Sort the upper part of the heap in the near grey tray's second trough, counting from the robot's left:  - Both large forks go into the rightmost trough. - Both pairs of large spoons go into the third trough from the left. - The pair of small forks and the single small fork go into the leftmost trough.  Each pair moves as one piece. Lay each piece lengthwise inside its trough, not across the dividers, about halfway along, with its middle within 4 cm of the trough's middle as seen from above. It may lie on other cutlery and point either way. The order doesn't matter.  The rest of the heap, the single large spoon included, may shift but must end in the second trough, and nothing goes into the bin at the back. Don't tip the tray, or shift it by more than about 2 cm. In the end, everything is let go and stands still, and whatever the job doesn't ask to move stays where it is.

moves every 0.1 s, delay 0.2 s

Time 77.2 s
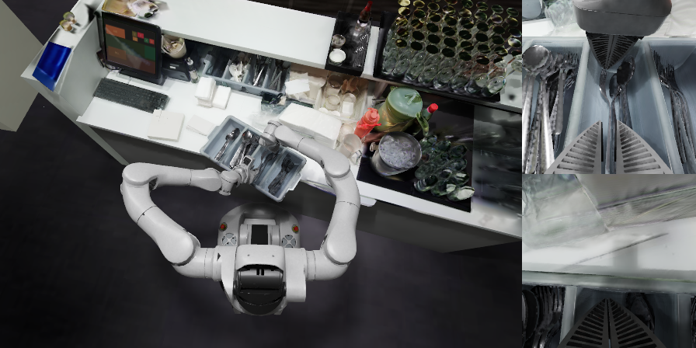C568 R511836420501597525587512452000e568735338 L492829389534579551584500445017e398707334

R496498499
R496498499
R496498499
R496498499
R496498499
R497498499
R497499499
R497499499
R497499499
R497499499
R497499499
R497499499
R498499499
R498499499
R496496498 L500500500500500500495
R495492497500499502500 L500500500500500500495
R495491497
R495491497500499502500
R495490496
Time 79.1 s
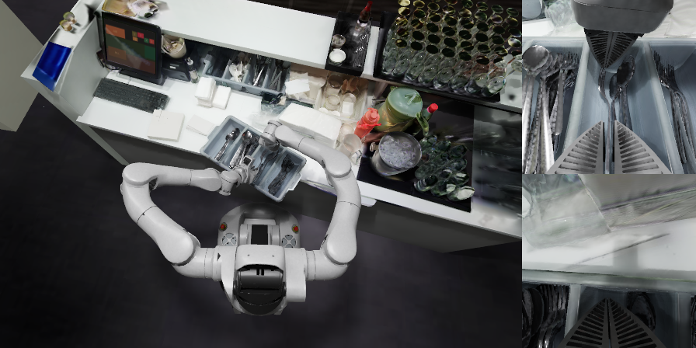C568 R510834420499597526587513453000e569734338 L492829389534579551584500445012e398707334

R495491496500499502500
R495491496
R494491495500499503500
R494491495
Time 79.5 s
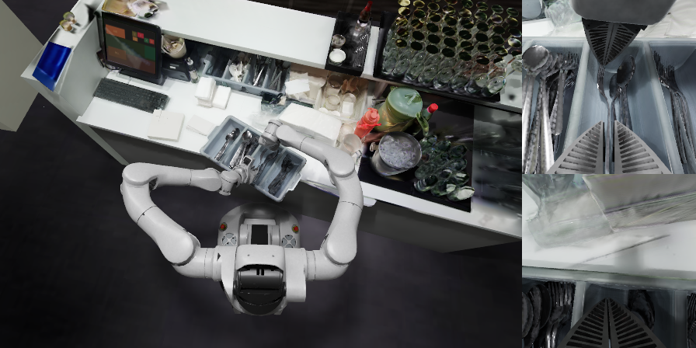C568 R509831420498596527588515454000e571733338 L492829389534579551584500445012e398707334

R495493495
R495494496500499502500
R495494496
R495494496e503491501
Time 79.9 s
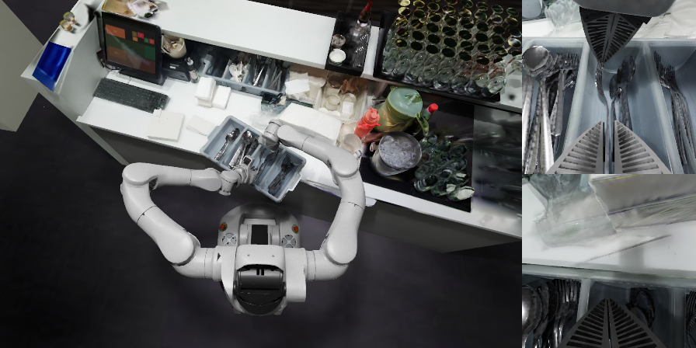C568 R508829419496596528588517455000e574731338 L492829389534579551584500445012e398707334

R495494496500499502500e503491501
R495495497
R497498496
R498500497
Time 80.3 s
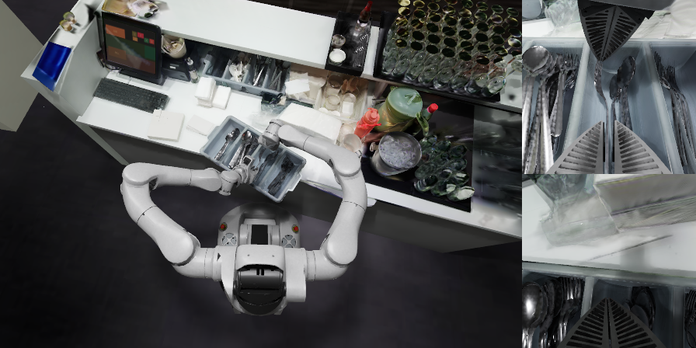C568 R507827419494596529588519456000e575729338 L492829389534579551584500445012e398707334

R498500497
R498500497
R498500497
R498500497
R498500497
R498500497
R498500497
R498500497
R498501497
R498500497
R498500497 L503503507499497502500
R498500497 L506505513497494504500
R498500497 L507503508498496503500
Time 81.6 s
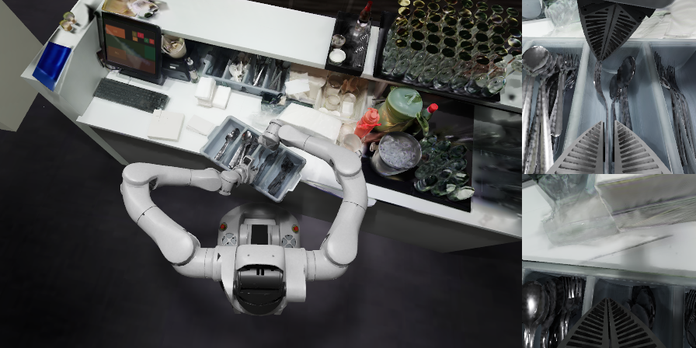C568 R507826419494595529588519456000e575729338 L492829390533579551584500446012e399707335

R498500497 L506505506499498502500
R499501497 L505506508498496502500
R499501497 L504504506499497502500
R498501497 L503505503
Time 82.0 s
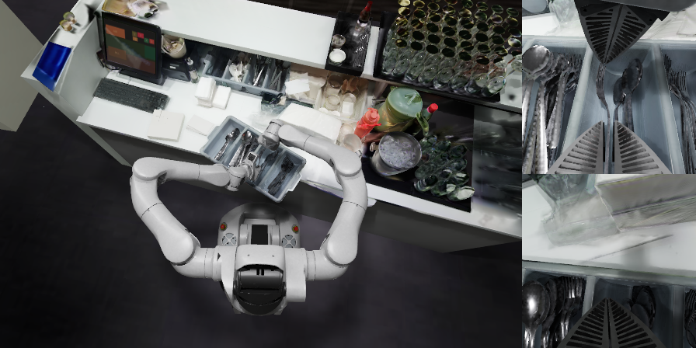C568 R507826419494596529588519456000e575729338 L494831394526582551587502451012e406707339

R498501497 L502506503e509498504
R498501497 L502506504e509497504
R498501498 L503502505
R498501498 L502503503
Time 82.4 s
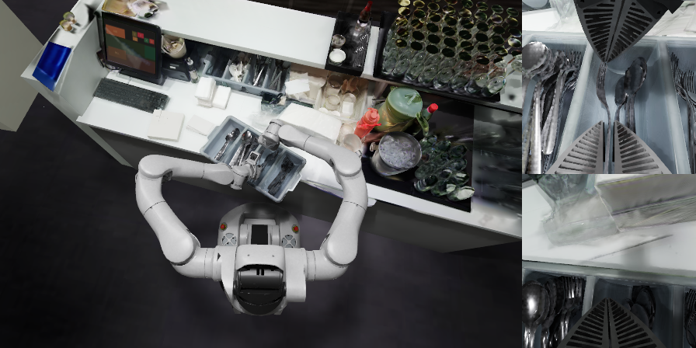C568 R507826419494596529588519456000e575729338 L496833396524583551588503453012e410708341

R498501497 L501505502
R499501497 L502506501
R499501497 L502505501
R498501498 L501503500
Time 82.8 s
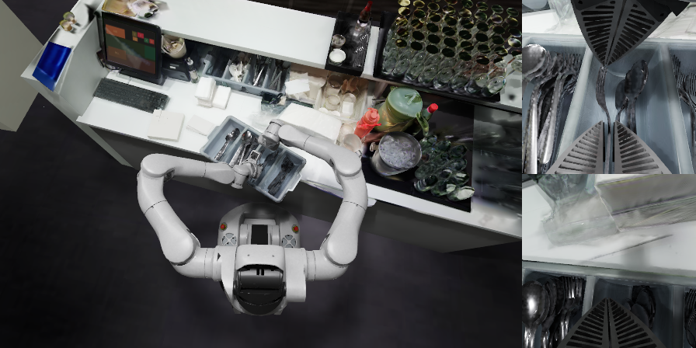C568 R507826419494596529588519456000e575729338 L496834397524582551588503453012e411707342

R498501498 Le504496501
R498500498 Le504496501
R498500498 L502497502
R498501497
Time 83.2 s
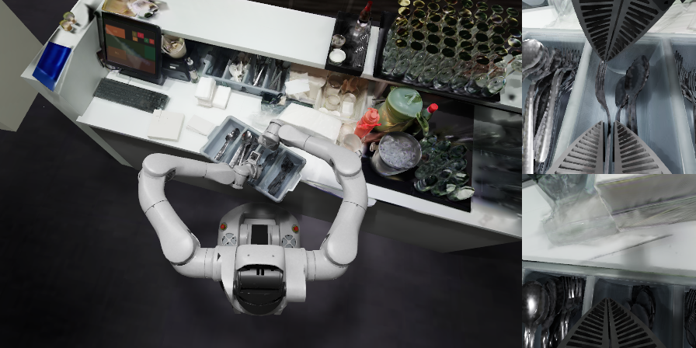C568 R507826419494596529588519456000e575729338 L496836397524583551588503453012e413708342

R498501497
R498501498
R498501498
R499500498
R499500498
R498501497
R498501497
R499501498
R499501498 L500500500500500500495
R499500498 L500500500500500500495
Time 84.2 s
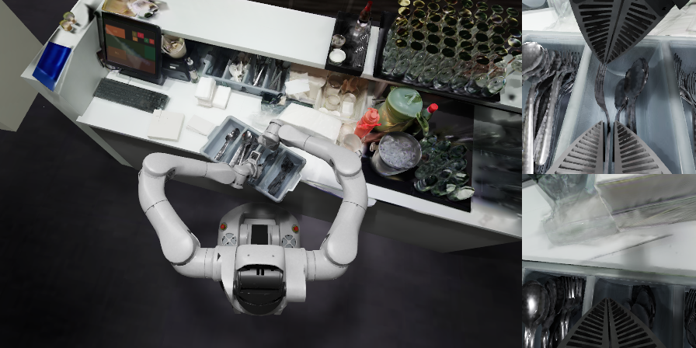C568 R507826419494596529588519456000e575729338 L496835397524583551588503453012e413707342

R499500498 L500500500500500500495
R499501498 L500500500500500500495
R499500498 L500500500500500500495
R499500498 L500500500500500500514
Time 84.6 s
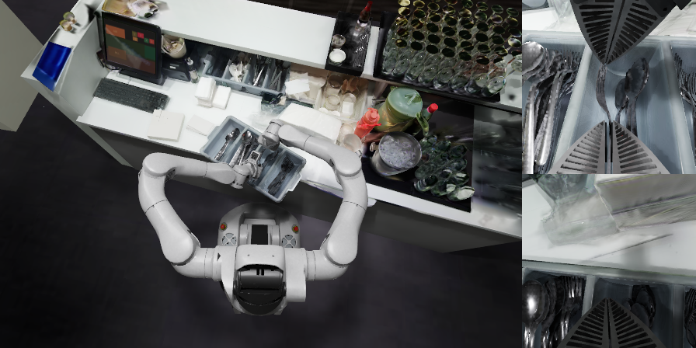C568 R507826418494596529588519456000e575729338 L496835397524583551588503453006e413707342

R499500498 L500500500500500500495
R499500498 L500500500500500500495
R499500498 L501500500500500500495
R499501498 L500500500500500500495
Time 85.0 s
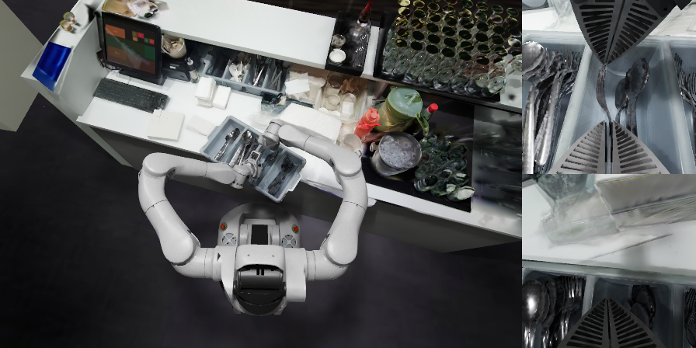C568 R507826418494596529588519456000e575729338 L496835397524583551588503453006e413707342

R498500498 L500500500500500500495
R498500498 L500500500500500500514
R499500498 L500500500500500500495
R499500498 L500500500500500500495
R498500498 L500500500500500500495
R498500498 L500500500500500500495
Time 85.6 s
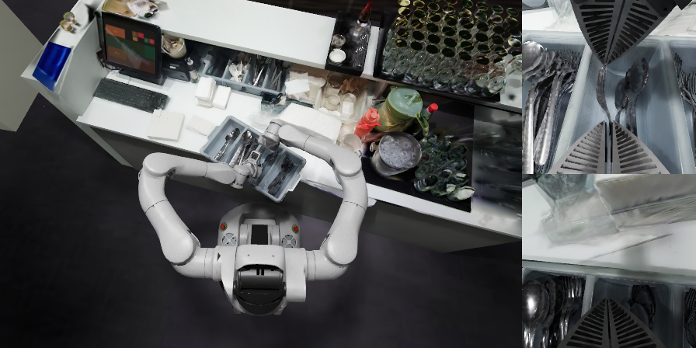C568 R507826418494596529588519456000e575729338 L496835397524583551588503453006e413707342

R499500499 L500500500500500500495
R499500499 L500500500500500500514
R498500498 L500500500500500500495
R498500498 L500500500500500500495
R498500498 L500500500500500500495
R499500499 L500500500500500500495
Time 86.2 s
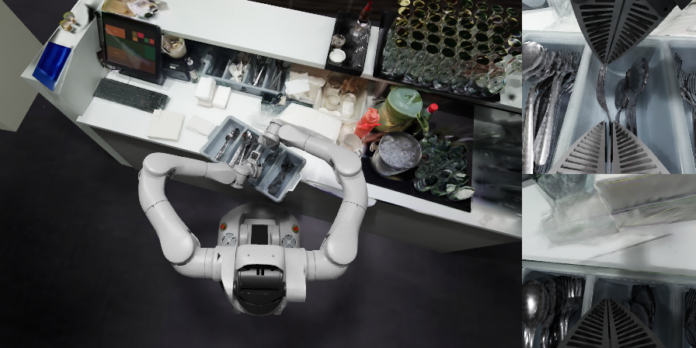C568 R507826418494596529588519456000e575729338 L496835397524583551588503453006e413707342

R501499502 L500500500500500500495
R504497505 L500500500500500500514
R508491506502499499500 L500500500500500500495
R512484507504497498500 L500500500500500500495
R521472504507492497500
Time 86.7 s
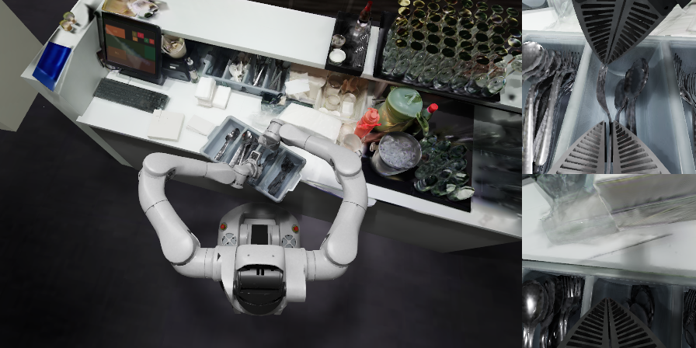C568 R507826418493596528588519457000e577728338 L496835397524583551588503453005e413707342

R527461499510487496500
R533459497510487496500
R537462496510488496500
R539473497508493497500e537473478
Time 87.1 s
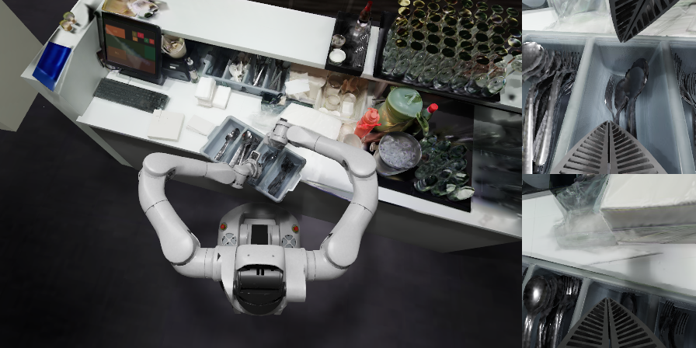C568 R516814416493593537595518474000e588720333 L496835397524583551588503453000e413707342

R539483496505497498500e530476479
R537480501505499498500
R522486503503499498500
R523490501503499498500
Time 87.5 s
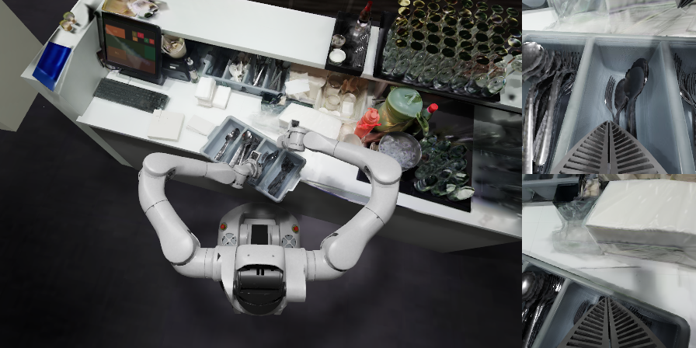C568 R529808412493590542597515482000e600712325 L496835397524583551588503453000e413707342

R532491498504498497500e519487481
R538489496504499497500e522486476
R522485503504499499500
R522488502504499499500
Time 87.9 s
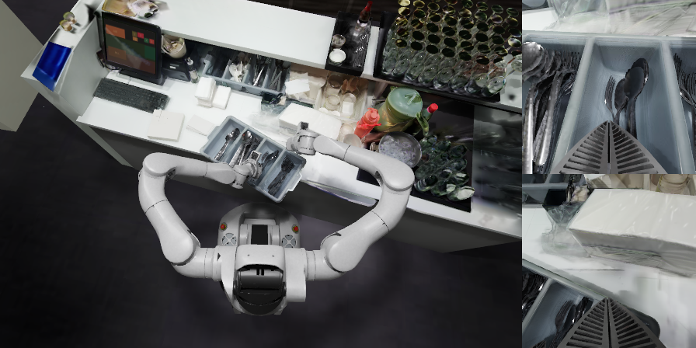C568 R540805410496590544598512485000e607709319 L496835397524583551588503453000e413707342

R531490497504498497500
R537489496504498497500e519495473
R523491500e511492483
R522487502503500499500
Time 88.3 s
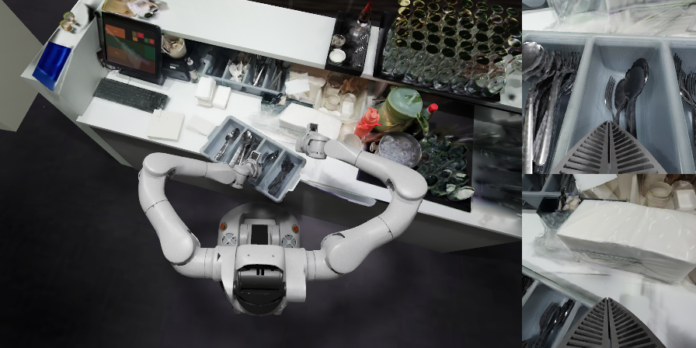C568 R551802407497588548599509488000e613708311 L496835397524583551588503453000e413707342

R530487499504499498500
R536488496504498497500
R522491499503499499500
R523491499503499499500
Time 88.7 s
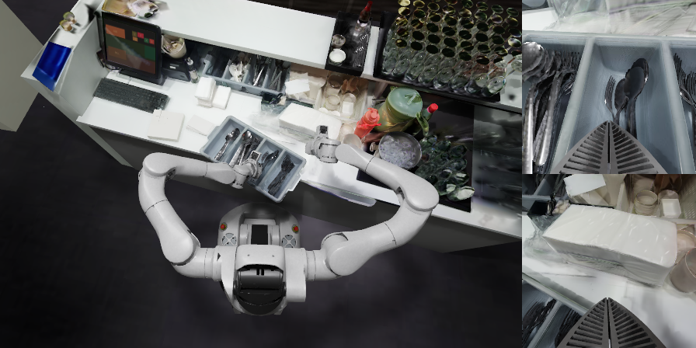C568 R562799405499586550599506491000e618707302 L496835397524583551588503453000e413707342

R531491497503498498500e510504473
R534490496503499498500e509505471
R523486502504500498500
R518489501504500499500
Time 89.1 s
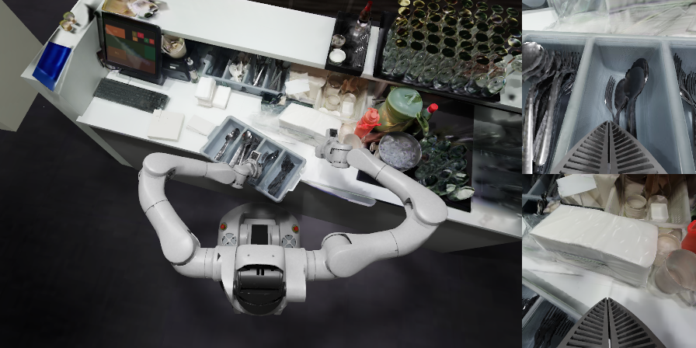C568 R572798402500585552600504494000e621710292 L496835397524583551588503453000e413707342

R519493499503499498500
R518494499e503504485
R515494500
R514490504503500499500
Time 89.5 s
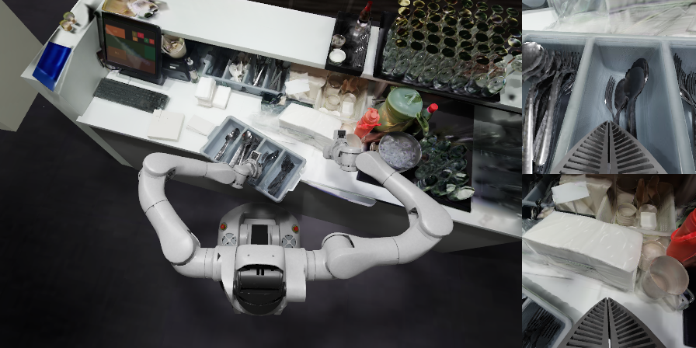C568 R579796400501584555600502495000e623713285 L496835397524583551588503453000e413707342

R512494503
R509497501
R509496501502500499500
R510496501e501496493
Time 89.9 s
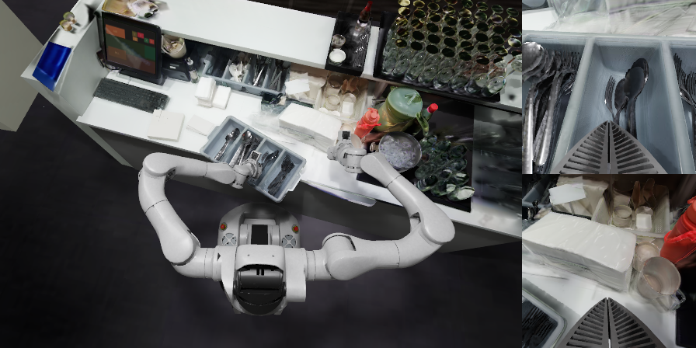C568 R583794399501583556600501496000e623714281 L496835397524583551588503453000e413707342

R507494503e500495495
R509483512504500499500
R507491507
R504496504
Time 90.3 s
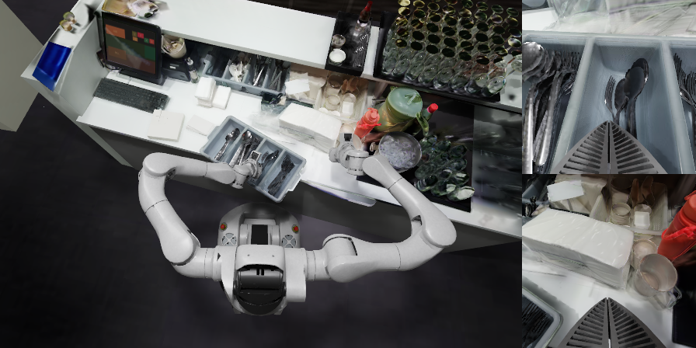C568 R585794398501583556600501496000e623714279 L496835397524583551588503453000e413707342

R503496504
R503497504
R503497504
R503497504
R503497504
R504497504
R503497503
R501498502
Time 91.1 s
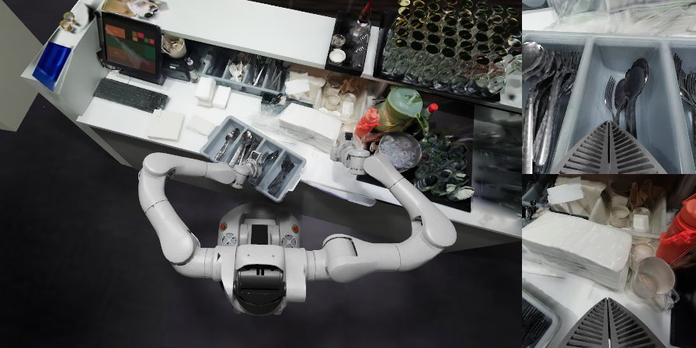C568 R586794399502582556600500496000e623714279 L496835397524583551588503453000e413707342

R501498502
R501498501
R501498501
R501498501
R501499501
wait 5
R487503504499501501500 L497496495501500502515
R472506507498502502500 L495492489502499504515
R466510506497502502500 L494489486502499504510
R477510502497500501500 L497493490
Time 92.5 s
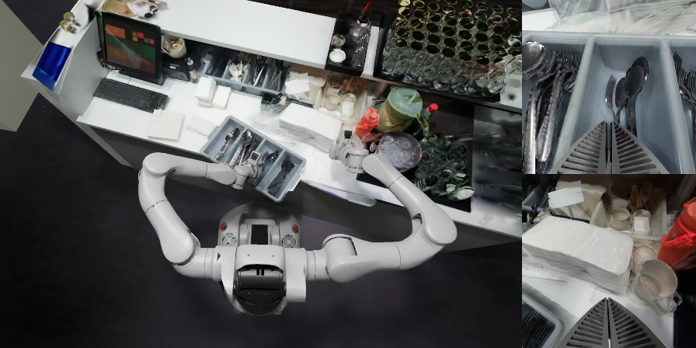C568 R583793401501582557600502495000e623711282 L496834396522583552588505453009e413707342

R477511501497500501500e491477524 L496493491502499502500
R469511504496502502500e488476531 L493491488502499504500e509487502
R465509508497502502500 L494489486502500504500e513482503
R478511503497501501500 L500488494503500503500
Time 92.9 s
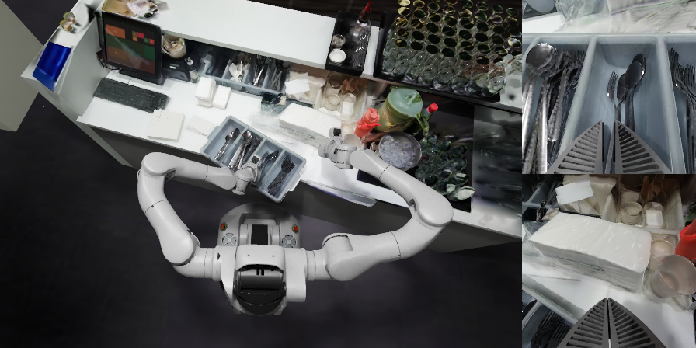C568 R572795404500584554600505493000e621702292 L493831391518582554589510455014e413705342

R479513500496501501500 L499490492503499503500
R471511504497502502500 L496491487502499504500
R466512505496502502500 L495490485502500504500e530470504
R478511502497502501500 L499490493502500502500
